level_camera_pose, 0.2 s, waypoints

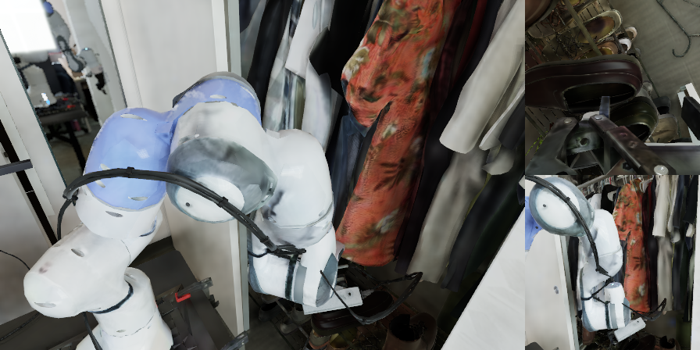R 166 769 541, 15 98 14, -98 16 -8, 67. Camera 737, 0 54 84, 100 0 0
R542692385515598514402516492067

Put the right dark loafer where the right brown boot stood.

R542703393512598516405516472068
